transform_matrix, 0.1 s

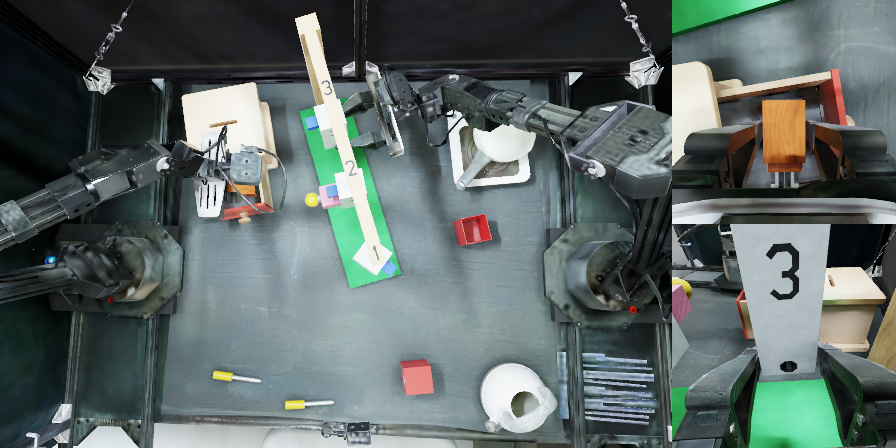R 255 41 133, -29 95 -12, 96 29 -2, 42. L 167 230 86, 1 -34 -94, -100 -1 0, 36. Camera 3 2 851, 11 5 -99, 1 -100 -5
right matrix: -0.015 0.957 -0.289 0.255 0.116 0.289 0.950 0.041 0.993 -0.019 -0.116 0.133; gripper: 0.042
left matrix: 0.008 -1.000 0.006 0.167 -0.939 -0.009 -0.344 0.230 0.344 -0.003 -0.939 0.086; gripper: 0.036

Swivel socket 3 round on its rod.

right matrix: -0.011 0.957 -0.290 0.255 0.114 0.289 0.950 0.042 0.993 -0.022 -0.113 0.135; gripper: 0.035
left matrix: 0.011 -1.000 -0.006 0.165 -0.943 -0.008 -0.333 0.232 0.333 0.009 -0.943 0.111; gripper: 0.026
